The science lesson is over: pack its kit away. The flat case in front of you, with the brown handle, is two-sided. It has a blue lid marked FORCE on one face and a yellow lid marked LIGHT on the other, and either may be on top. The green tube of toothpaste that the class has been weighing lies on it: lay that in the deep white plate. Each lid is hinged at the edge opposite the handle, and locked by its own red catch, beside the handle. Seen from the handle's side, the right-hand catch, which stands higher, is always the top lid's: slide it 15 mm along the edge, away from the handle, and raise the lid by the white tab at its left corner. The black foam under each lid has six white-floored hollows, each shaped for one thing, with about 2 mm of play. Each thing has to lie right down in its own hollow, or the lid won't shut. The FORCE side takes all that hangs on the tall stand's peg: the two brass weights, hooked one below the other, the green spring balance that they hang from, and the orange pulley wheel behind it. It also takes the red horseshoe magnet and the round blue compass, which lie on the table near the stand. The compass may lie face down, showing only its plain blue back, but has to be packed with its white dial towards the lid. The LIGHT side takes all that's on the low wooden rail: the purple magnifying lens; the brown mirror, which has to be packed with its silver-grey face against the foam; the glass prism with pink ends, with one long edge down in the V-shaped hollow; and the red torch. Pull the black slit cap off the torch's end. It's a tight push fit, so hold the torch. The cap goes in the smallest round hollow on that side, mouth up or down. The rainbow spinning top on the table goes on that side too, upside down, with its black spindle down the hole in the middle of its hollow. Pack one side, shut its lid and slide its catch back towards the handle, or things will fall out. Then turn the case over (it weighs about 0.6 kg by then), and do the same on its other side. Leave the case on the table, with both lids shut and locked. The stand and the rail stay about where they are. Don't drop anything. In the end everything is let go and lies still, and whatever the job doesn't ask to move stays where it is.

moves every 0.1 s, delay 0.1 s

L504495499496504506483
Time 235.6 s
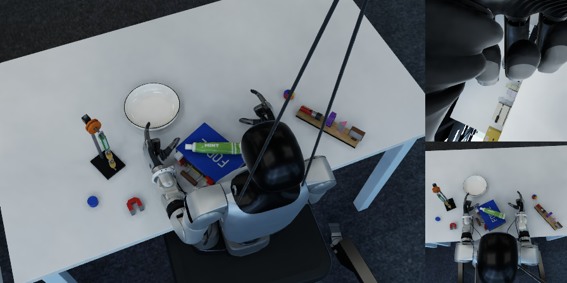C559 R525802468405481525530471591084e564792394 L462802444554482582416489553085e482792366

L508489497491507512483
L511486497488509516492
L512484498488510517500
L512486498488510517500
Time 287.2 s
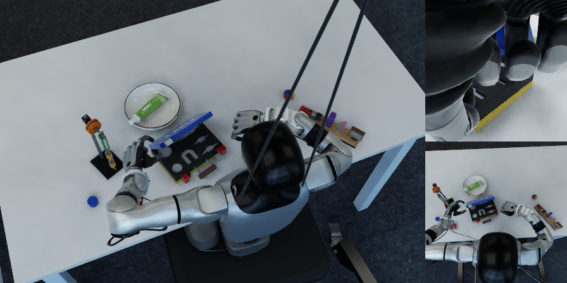C559 R521798436486591460402493519000e583776412 L458784421571545554448482584040e449738352

L493515499498493499500
L493513498498494499500
L494513498498494499500
L494513498498494499500
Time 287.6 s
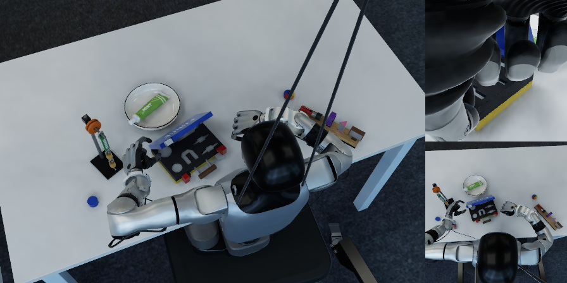C559 R521798436486591460402493519000e583776412 L457787422569542559442483579040e448742353

L495513498498495499500
L496510497498497500500
L497508496
L498506495
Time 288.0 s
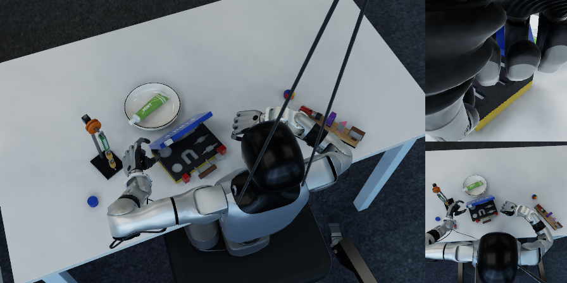C559 R521798436486591460402493519000e583776412 L456789423567540563438484577040e448745353

L498506495
L499506495
L499505495
L499504496
L499503498
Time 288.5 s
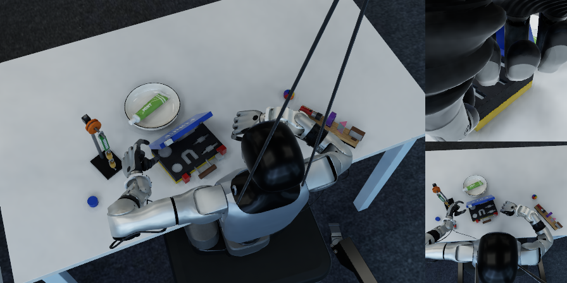C559 R521798436486591460402493519000e583776412 L455790423566541563437485576040e448745353

L499502499
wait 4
L506500505
L512500511
L515498515499500499500
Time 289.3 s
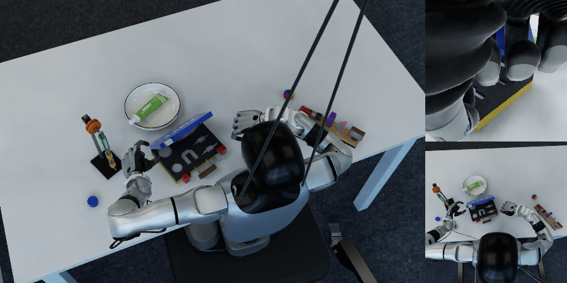C559 R521798436486591460402493519000e583776412 L456791423566543562437485576040e448745353

L514497516
L505494517498497497500
L498493518496495495500
L488491523494492492500
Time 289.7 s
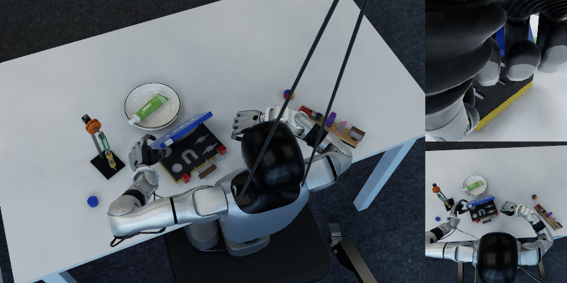C559 R521798436486591460402493519000e583776412 L459791428566543562436488576040e448748356

L483492527492490490500
L477495530491488488500
L474500529490487488500
L475506527491487487500
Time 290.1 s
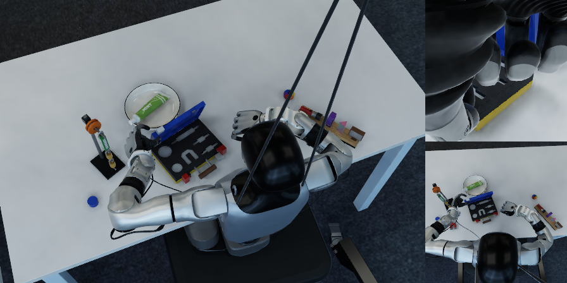C559 R521798436486591460402493519000e583776412 L454789437564542564428504569040e447750361

L477510524491486486500
L480512520493485485500
L483513517494484484500
L487514514496484484500
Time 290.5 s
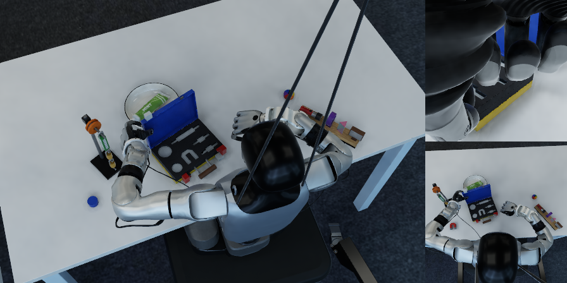C559 R521798436486591460402493519000e583776412 L448795445560539569420524556040e448755369

L489513512497484484500
L491512510498484484500
L493511510499484484500
L495509508500487486500
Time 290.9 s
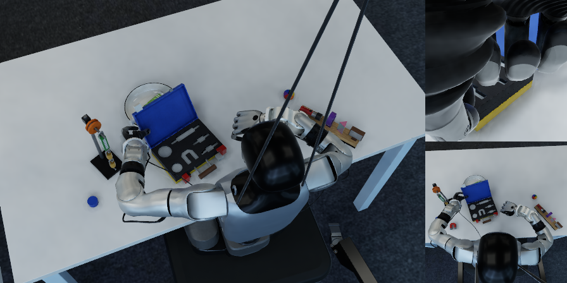C559 R521798436486591460402493519000e583776412 L445802447553533578418543538040e450760374

L496507507501489488500
L493502502501492492500
L492500499502495495500
L493497499502497497500
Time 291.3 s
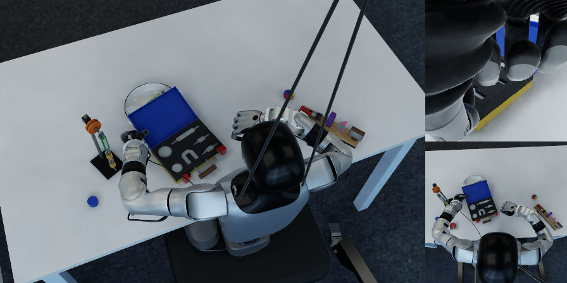C559 R521798436486591460402493519000e583776412 L443806448547528583420554527040e451763376

L494494500502499499500
L494493500
L493493499
L493494499
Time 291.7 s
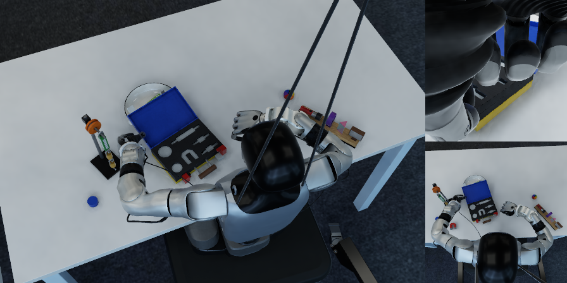C559 R521798436486591460402493519000e583776412 L441807446546528584420555525040e451763375

L493494499
L495494500
L497494502
L499493504
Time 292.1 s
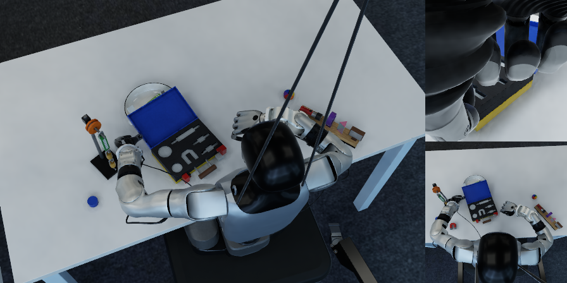C559 R521798436486591460402493519000e583776412 L439807445546528584421556525040e450762374

L499494504
L500494504
L500494504
L500494504
L500495503
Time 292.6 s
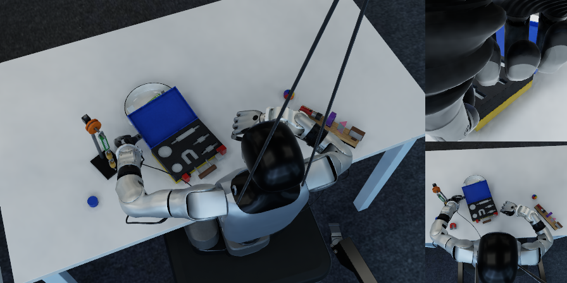C559 R521798436486591460402493519000e583776412 L439807445546527584421556525040e450762374

L500496502
L500498501
hold
hold
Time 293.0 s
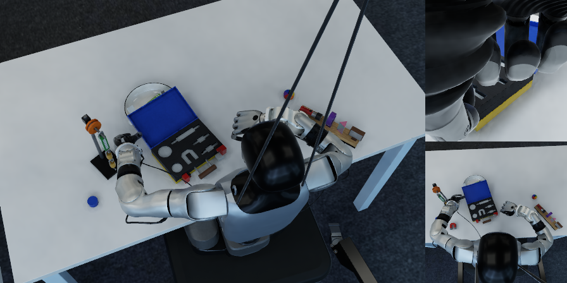C559 R521798436486591460402493519000e583776412 L439805445546526585421555526040e450762373

hold
R500495503496501504540 L508500487499502503507
R500490507492502508540 L515500474497505506507
R500486509489502511534 L523499466495507507500
R500484511488502512514 L526497467495509508500
R501483511488503513507 L524498465494510509500
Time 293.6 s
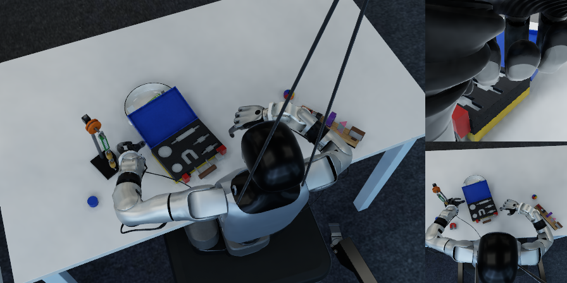C559 R520795438478585453403487522042e583775413 L442805436548535581417549528045e448758366

R501485510489503511500 L519499470495509509500
R501483511488503512500 L518500469493510510500
R500480513487503514500 L516501465491512512500
R500485509490502511500 L511503472492509509500
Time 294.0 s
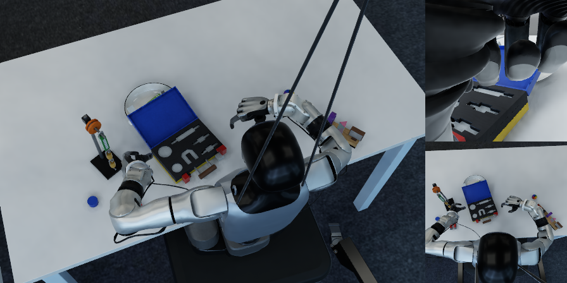C559 R520790442465575443407478528044e582773415 L448804425551546573415541534045e447752359

R500484509489502512500 L511504473493510510500
R500481511487503514500 L509504470491511512500
R500477515485504517500 L506503464489513515500
R500476515484504518500 L505503467489513515500
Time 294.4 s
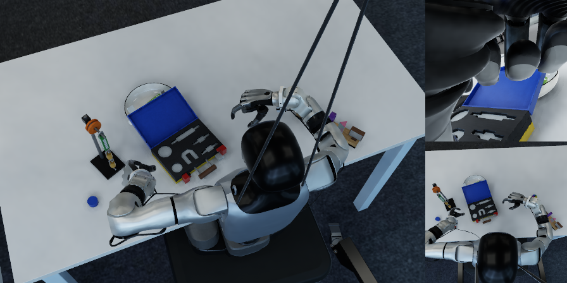C559 R520785446453560436412469535044e580772417 L450803416552559562415531542045e448744355

R500476515484503518500 L502505468488513515500
R501476515484503518500 L499505470487513515500
R501476516484504517500 L494506472487513516500
R501476516484504517500 L491506474487513516500
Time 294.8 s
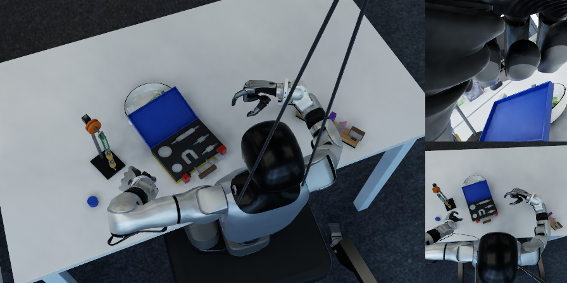C559 R520777451440537429421459546044e577772419 L450802407547575546417520552045e449738353

R501476516484504517500 L488506477487513516500
R501476516484504517500 L485505480487513516500
R501484510490502511500 L480505483486512516500
R501491505495501506500 L477504485486512516500
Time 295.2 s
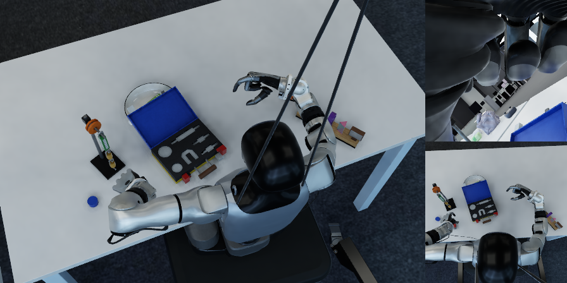C559 R520770456432511428432455557044e573771421 L446802402538588530424511564045e450734352

R501497501 L472504489487512517500
R500497500 L468502493488512518500
R499498499 L463502498488512518500
L463501501489511516500
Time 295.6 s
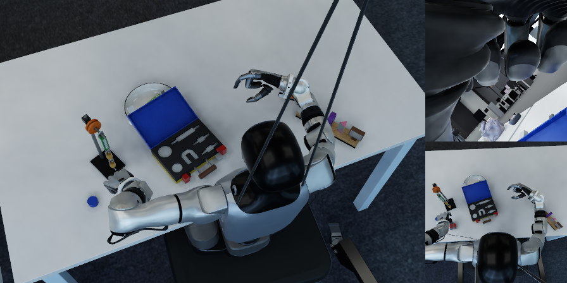C559 R520769457431507428434454559044e572771421 L438803400524596513433507574045e450735352

L470501501492508512500
L475501501493506509500
L479502502494504507500
L480502503495503506500
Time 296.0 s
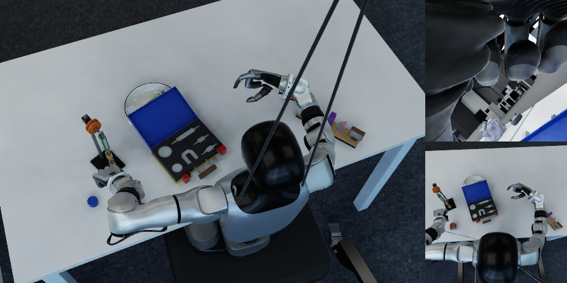C559 R520768457431507428434454559044e572771421 L429803402513599503441505580045e449738353

L482501502496503506500
L485501500496502505500
L487501500497502504500
L488502499497501503500
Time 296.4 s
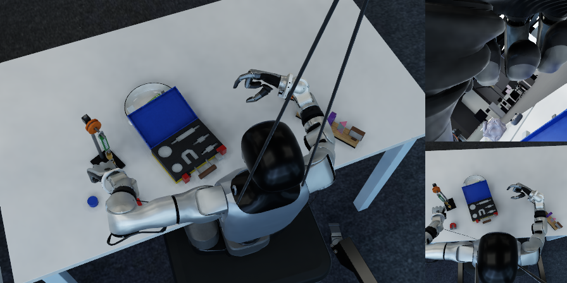C559 R520768457431507428434454559044e572771421 L425803404507600500444504583045e449740354

L488502499497501503500
L489503499497501503500
L491503498497500503500
L493503496497500502500
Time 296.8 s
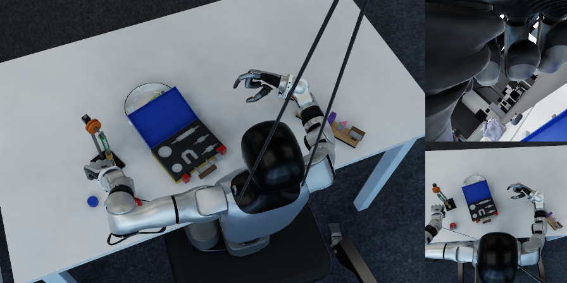C559 R520768457431507428434454559044e572771421 L422802406504600499446503584045e448742354

L495503495497499501500
L496503494
L497503495
L497503495
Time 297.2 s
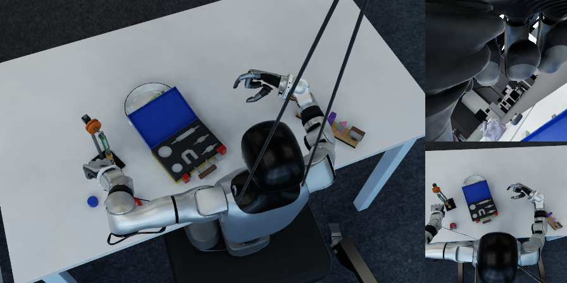C559 R520768457431507428434454559044e572771421 L421802406504600498446504584045e448742355

L497502495
L498502496
L499502498
L499501499
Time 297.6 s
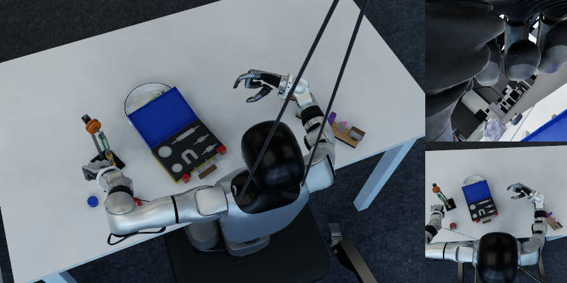C559 R520768457431507428434454559044e572771421 L421803405503600496446505584045e448742355

hold
hold
hold
Le501511491
Le503524483
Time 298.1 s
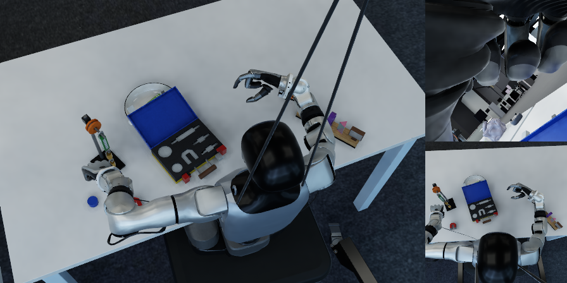C559 R520768457431507428434454559044e572771421 L421804404504600495445507583045e448743354

L498491508504501502500e505533480
L494481515507501505500e507534483
L494486507504500504500e510537486
L495496497e513542488
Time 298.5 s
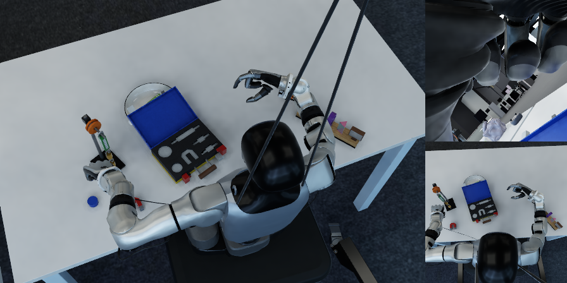C559 R520768457431507428434454559044e572771421 L421803406504600498447504585045e450753349

L495501490497497501500e516544490
L494502487497496501500e519545494
L495504487497496501500e522546499
L495504487497496501500e523544506
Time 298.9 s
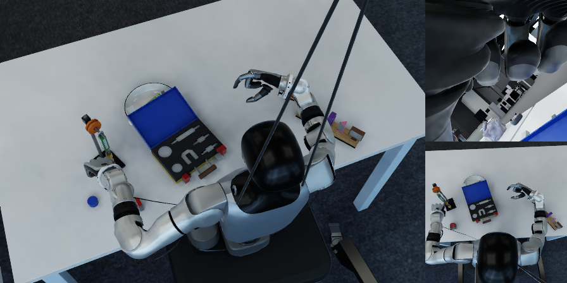C559 R520768457431507428434454559044e572771421 L422802408504600499448503585045e453765348

L496504489497497500500e519534508
L497503491497497500500
L500505494497498499500
L503506497
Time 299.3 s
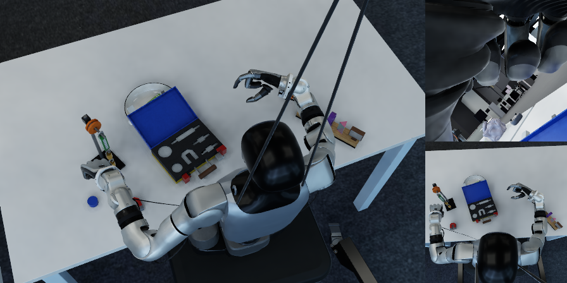C559 R520768457431507428434454559044e572771421 L420802405501600497446503584045e458774349

L503505499
L501503499
L501501500
hold
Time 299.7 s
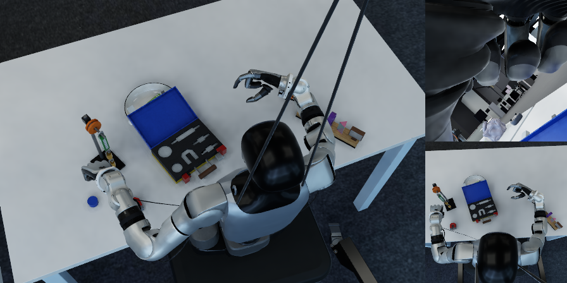C559 R520768457431507428434454559044e572771421 L420803405502600496446505584045e459776349

hold
hold
hold
L492502491
L483505481
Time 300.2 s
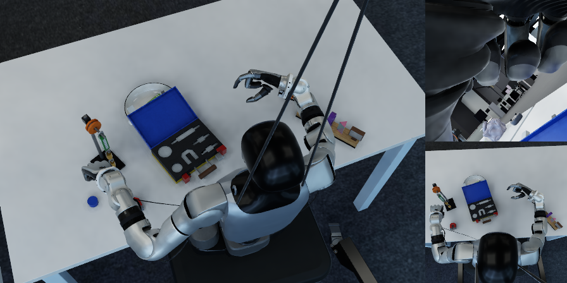C559 R520768457431507428434454559044e572771421 L420803405502600496446505584045e459776349

L477508474
L478507475
L485505483
L491508489
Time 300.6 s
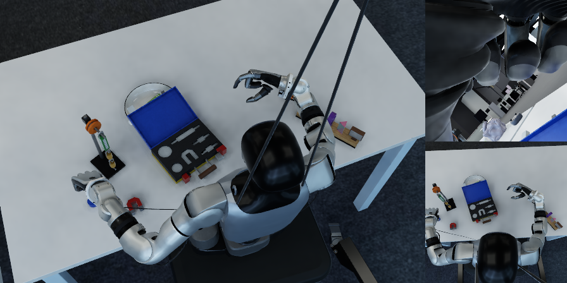C559 R520768457431507428434454559044e572771421 L414805398502600495446505584045e458773346

L494512493
L496516494
L499518495
L501515497
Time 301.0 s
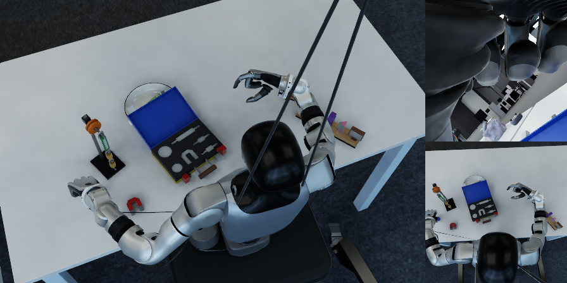C559 R520768457431507428434454559044e572771421 L411809395502600497446504584045e458773346

L501512498
L501511499
L501511499
L501511498
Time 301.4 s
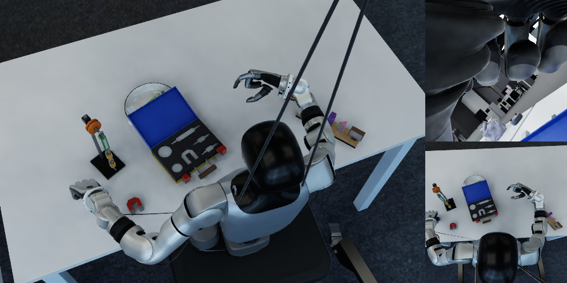C559 R520768457431507428434454559044e572771421 L411812395502600497446504584045e459774347

L501511498
L500510498
L500507499
L501505498
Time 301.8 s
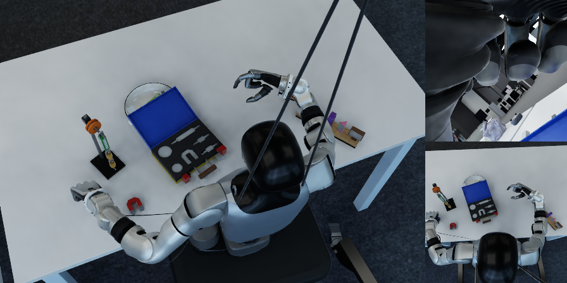C559 R520768457431507428434454559044e572771421 L411815395502600497446504584045e459774347

L501503499500500499460
L501503499500500499460
L501503498500500499475
L501502498500500499475
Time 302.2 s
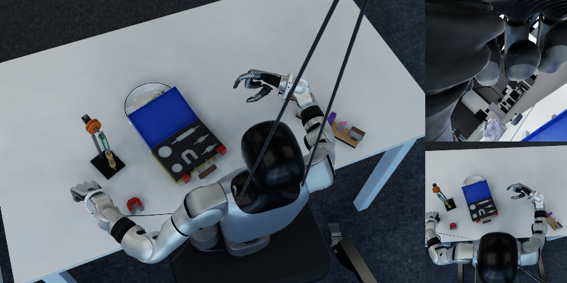C559 R520768457431507428434454559045e572771421 L411815395502600497446504584029e459775347

L501502498499500499475
L501502498
L501502498
L501502498
L501502499
L501502499
L501502499
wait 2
R496501496 L500496499
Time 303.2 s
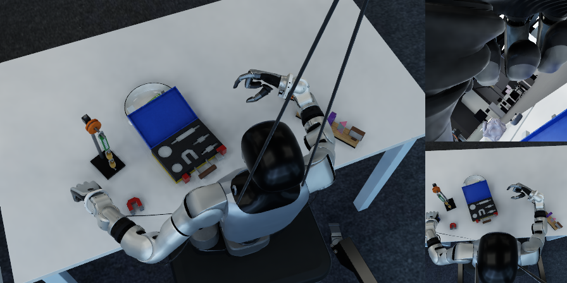C559 R520768457431507428434454559045e573772421 L411815395502600497446504584029e459774347

R491501491 L500491499
R487502486 L502483499
R485501485 L503475500502500500490
R489500490 L511468499505503497490
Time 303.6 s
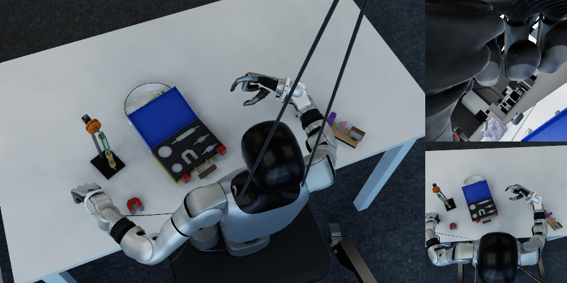C559 R517769454431506428434454560045e574773420 L412814393505600493446509583029e459774346

R494500495 L519466495507504494490
R498500499 L518471498507505495490
L521472500507505493490
L526473498507506490490
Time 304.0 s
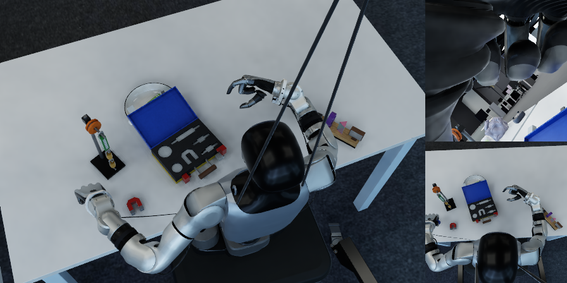C559 R515769452431507428434454559045e574774419 L418807389512599495449511585029e460771340

L527475496506506489490
L529473499507507488490
L532474500507507486490
L526478501507505489490
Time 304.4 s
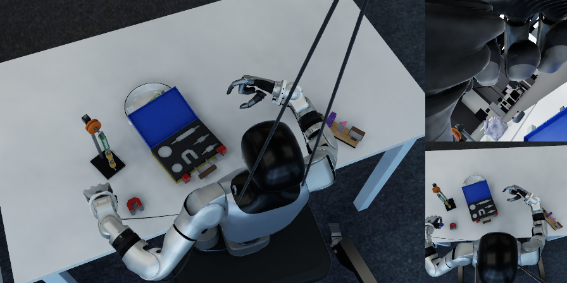C559 R515769452431507428434454559045e574774419 L427801387527596496456516588029e462769335

L527478503506505488490
L530477502505506486490
L524481502505505488490
L525480503505505487490
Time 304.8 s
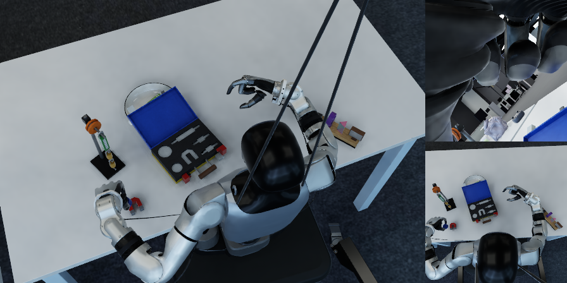C559 R515769452431507428434454559045e574774419 L439795386545589497467520592029e464768332

L529479504504505485490
L523483503503504488490
L524482505503503487490
L528481505502503484490
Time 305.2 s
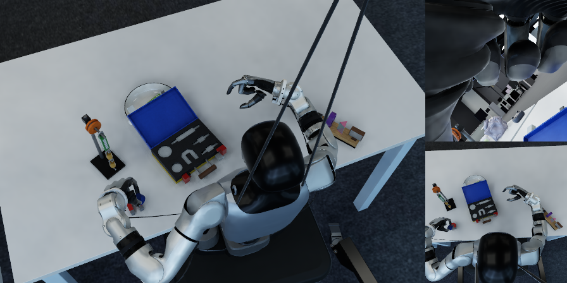C559 R515769452431507428434454559045e574774419 L448790386559580496475523594029e464767331

L522484505502503488490
L523484507502503487490
L527484508501502484490
L535482511501502479490
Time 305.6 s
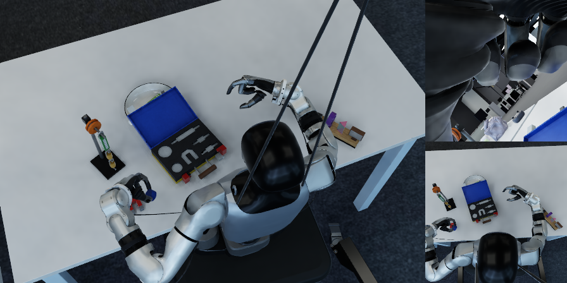C559 R515769452431507428434454559045e574774419 L457785387572569493483527595029e464766331

L536482512501502478490
L535482514500502478490
L535483516500501477490
L534485518499499477490
